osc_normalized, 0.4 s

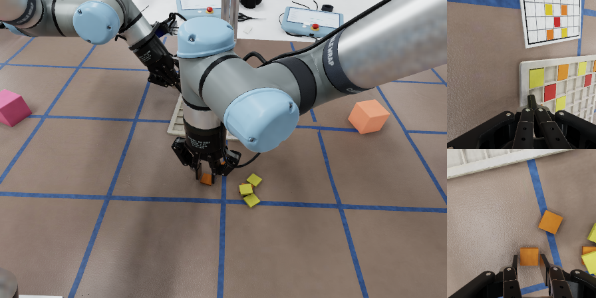R 362 36 22, 1 0 -100, -28 -96 0, 32. L 670 129 20, -4 -54 -84, -7 -83 55, 0. Camera 14 7 500, 67 -1 -75, 3 -100 3

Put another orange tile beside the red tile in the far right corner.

[0.001, 0.001, -0.008, 0.000, 0.000, 0.000, 0.25, 0.000, 0.000, 0.000, 0.000, 0.000, 0.000, 1.00]
